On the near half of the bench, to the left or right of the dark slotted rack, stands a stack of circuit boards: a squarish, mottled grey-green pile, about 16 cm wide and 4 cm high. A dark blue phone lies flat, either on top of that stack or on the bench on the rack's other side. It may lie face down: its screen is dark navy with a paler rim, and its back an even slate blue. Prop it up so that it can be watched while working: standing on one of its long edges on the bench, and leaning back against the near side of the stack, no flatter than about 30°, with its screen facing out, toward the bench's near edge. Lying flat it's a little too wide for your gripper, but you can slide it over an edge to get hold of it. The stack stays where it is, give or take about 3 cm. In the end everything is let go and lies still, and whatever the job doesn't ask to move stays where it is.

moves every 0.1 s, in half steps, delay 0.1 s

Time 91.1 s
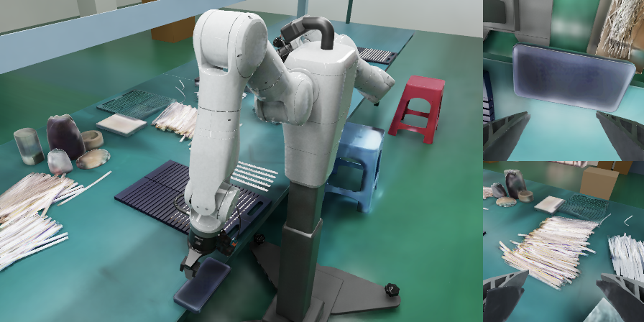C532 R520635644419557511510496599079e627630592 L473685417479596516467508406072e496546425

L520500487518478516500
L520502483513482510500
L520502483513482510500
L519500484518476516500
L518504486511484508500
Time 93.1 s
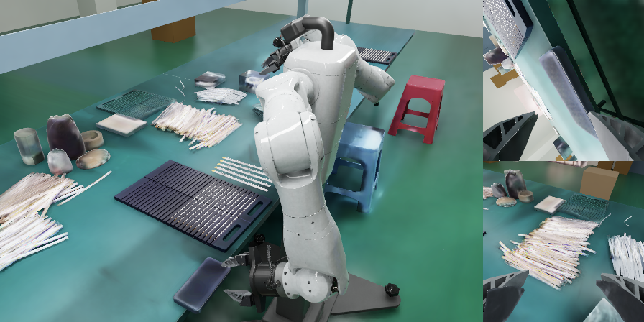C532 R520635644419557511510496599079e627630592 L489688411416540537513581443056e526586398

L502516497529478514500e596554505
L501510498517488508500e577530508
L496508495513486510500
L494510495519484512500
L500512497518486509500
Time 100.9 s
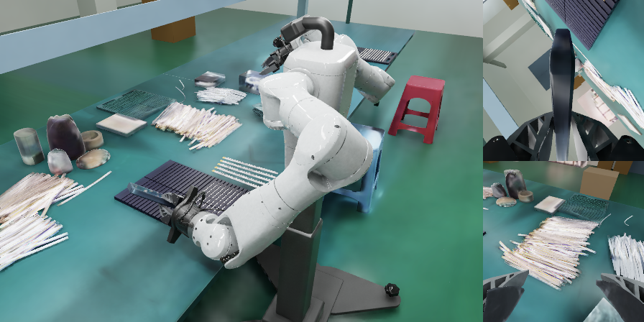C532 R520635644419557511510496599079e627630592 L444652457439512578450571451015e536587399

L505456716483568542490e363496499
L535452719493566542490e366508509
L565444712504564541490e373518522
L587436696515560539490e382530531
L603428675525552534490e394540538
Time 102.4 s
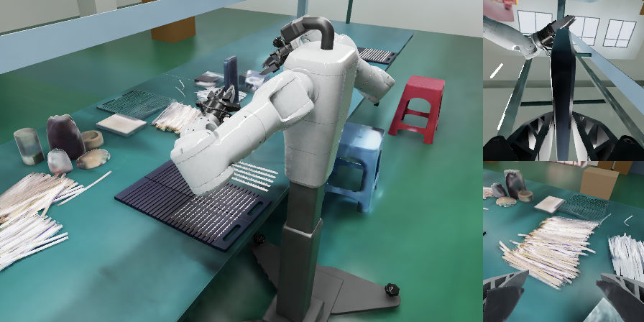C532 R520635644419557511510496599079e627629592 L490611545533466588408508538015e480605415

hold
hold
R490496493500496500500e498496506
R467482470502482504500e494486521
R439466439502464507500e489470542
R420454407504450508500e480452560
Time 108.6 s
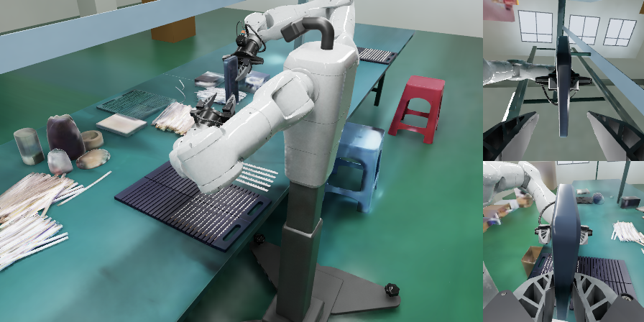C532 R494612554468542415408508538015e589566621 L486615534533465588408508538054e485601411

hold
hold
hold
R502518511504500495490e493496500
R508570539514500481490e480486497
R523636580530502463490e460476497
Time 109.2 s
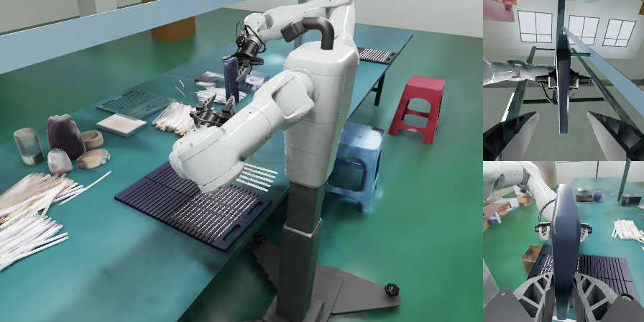C532 R494618557471548417408511538015e586564621 L486615534533465588408508538054e485600411

R552684624544502445490e442470494
R593702665553500430490e427468490
R637692704563500420490e416470485
R672652727568500416490e414474481
R689590735568498416490e414480478
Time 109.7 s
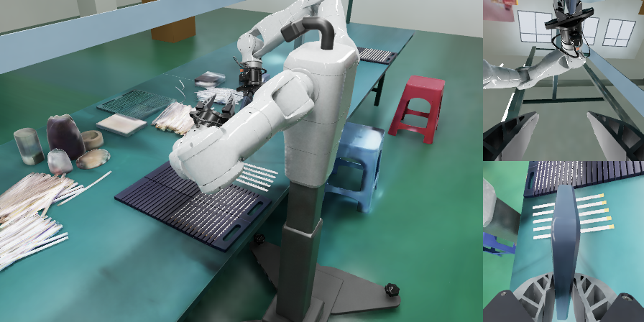C532 R522665603517588455425541552015e570558618 L486615534533465588408508538054e485600411

R683528726565496421490e418488476
R653480696559496432490e428492476
R612456650547496448490e446496479
R564462588528498469490e467498488
R525482534511500488490e486500495
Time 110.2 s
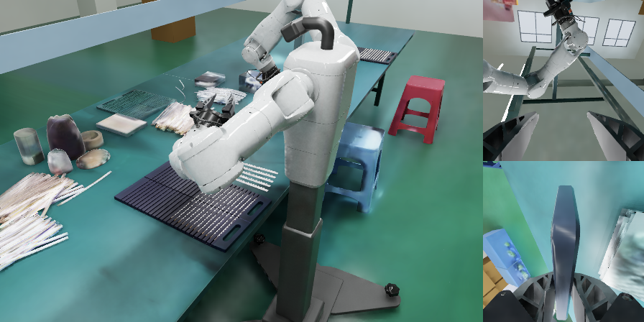C532 R556663647563577496447547570015e554555613 L486615534533465588408508538054e485600411

R507494508
R503498502
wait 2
R494518508e486518505
R482566521501502498490e461560518
R475608524500504500490e448596526
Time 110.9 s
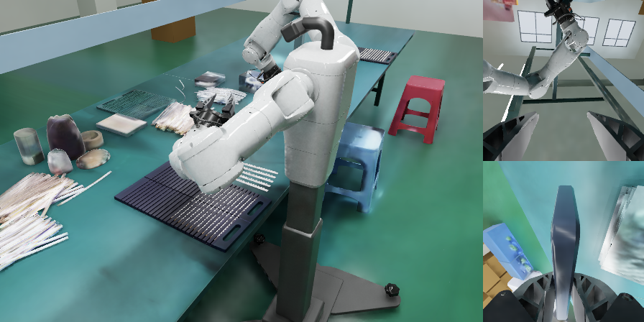C532 R555668650564577497448546572015e551559614 L486615534533465588408508538054e485600411

R486596515e460588520
R499548504e483544510
R498514499
hold
hold
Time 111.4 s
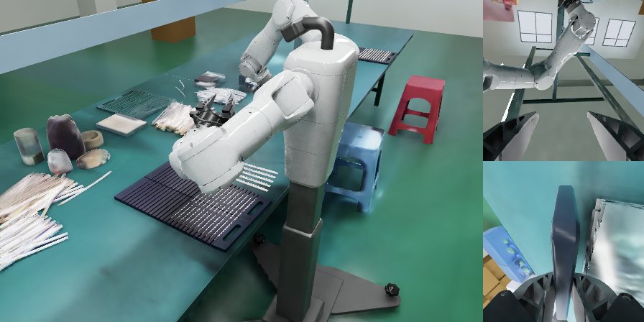C532 R553680652564577496449547572015e545571617 L486615534533465588408508538054e485600411

hold
R495508504
R494516508
R494520508
R495520506
R496516505
R496514505
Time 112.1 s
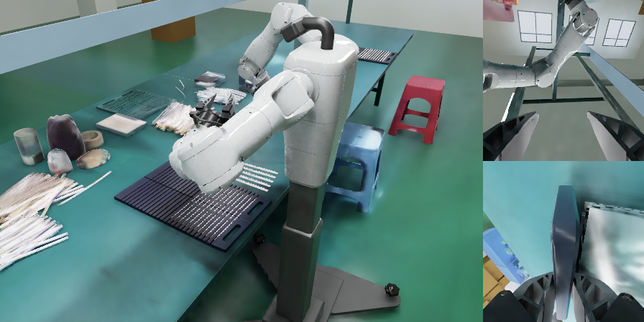C532 R552684654564577496448546572015e543575617 L486615534533465588408508538054e485600411

R496508502
R498504499
R498502499
hold
R500502500498500499514e489502494
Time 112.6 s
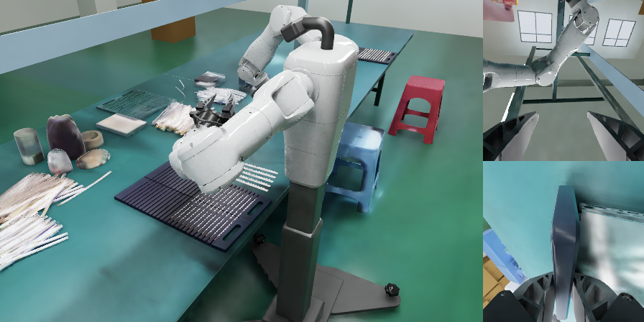C532 R552685654564577496449547572015e543577617 L486615534533465588408508538054e485600411

R500502500500500500510e489502494
R502500504501500498507
hold
hold
hold
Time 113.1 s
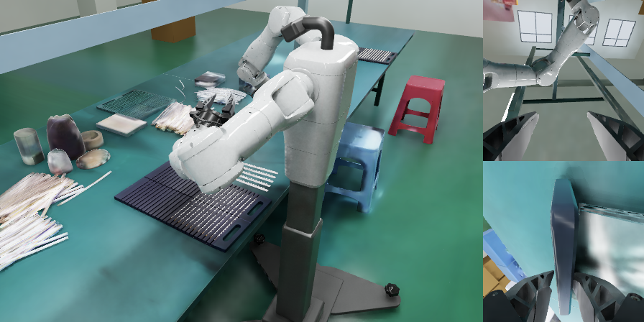C532 R552685654564576496449547572024e541577616 L486615534533465588408508538054e485600411

R493492500
R486482502
R480478503
R480478503
R483476502502500501517
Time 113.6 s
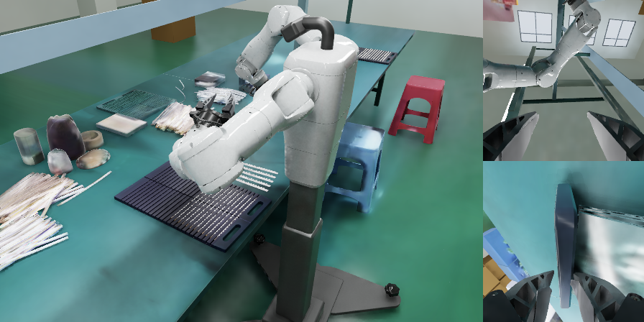C532 R549682654565576496449547572024e541575616 L486615534533465588408508538054e485600411

R486472502502500501517
R489474502500500500510
R489474502500500500516
R489472502500500500515e488482486
R489472502500500500508e486482485
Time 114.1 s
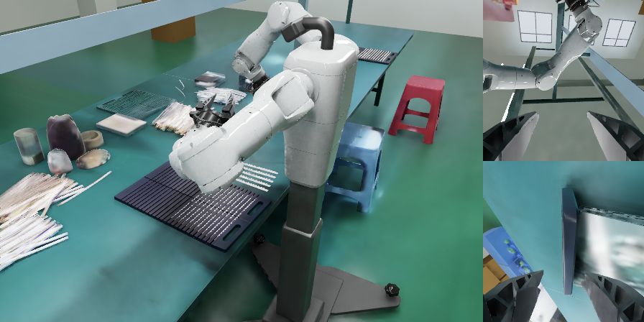C532 R546676654564577495449547572054e540572614 L486615534533465588408508538054e485600411

R491472506501500498516
R490472503500500500515
R489472502502500501508
R493484502
R497494500
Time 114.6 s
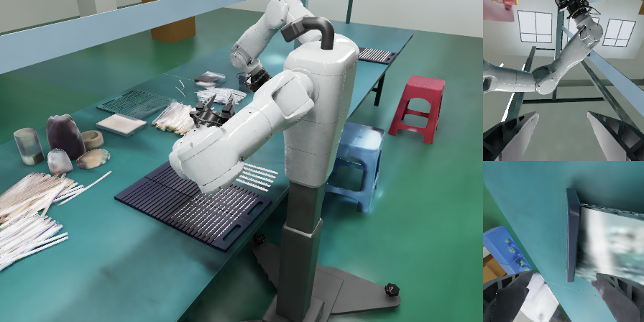C532 R543670655564577496449547572069e539569612 L486615534533465588408508538054e485600411

hold
hold
hold
hold
hold
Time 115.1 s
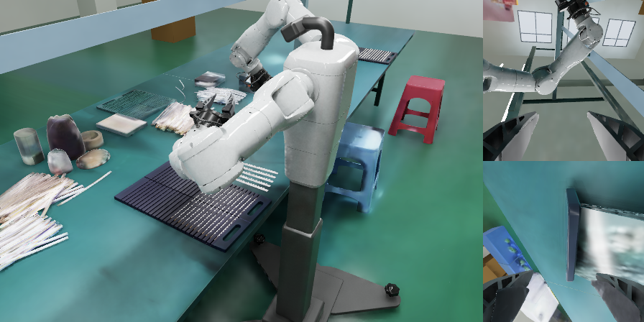C532 R543669655564576496449547572069e539568612 L486615534533465588408508538054e485600411

hold
hold
hold
hold
hold
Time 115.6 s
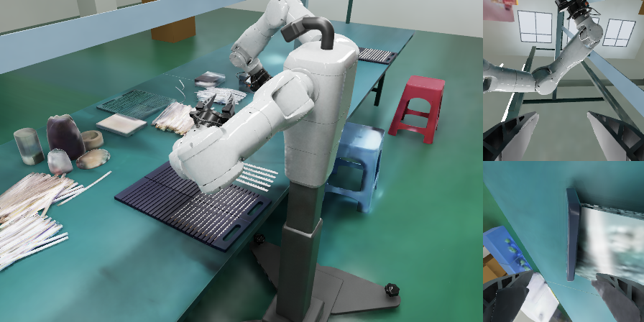C532 R543669655564576496449547572069e539568612 L486615534533465588408508538054e485600411

hold
hold
hold
hold
hold
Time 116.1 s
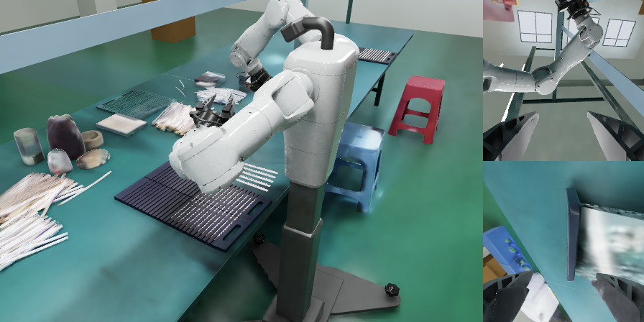C532 R543669655564576496449547572069e539568612 L486615534533465588408508538054e485600411

done
